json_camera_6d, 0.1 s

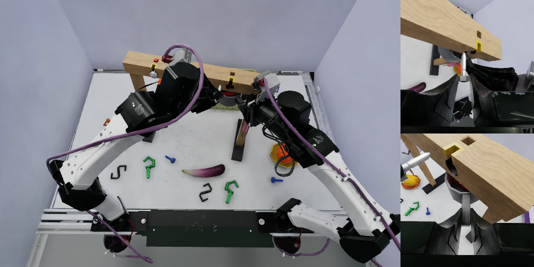R 130 -88 739, -52 -59 62, 85 -45 28, 14. L 44 -108 674, 50 -46 73, 72 -24 -65, 21. Camera 944, 1 -51 -86
{"right": {"position": [0.130, -0.088, 0.739], "rotation": [-0.120, -0.672, -0.731, 0.848, -0.453, 0.277], "gripper": 0.014}, "left": {"position": [0.044, -0.108, 0.674], "rotation": [-0.476, -0.854, -0.207, 0.720, -0.244, -0.650], "gripper": 0.021}}

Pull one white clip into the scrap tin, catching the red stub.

{"right": {"position": [0.122, -0.089, 0.740], "rotation": [-0.112, -0.669, -0.734, 0.853, -0.444, 0.275], "gripper": 0.000}, "left": {"position": [0.008, -0.101, 0.668], "rotation": [-0.515, -0.845, -0.146, 0.726, -0.339, -0.599], "gripper": 0.010}}
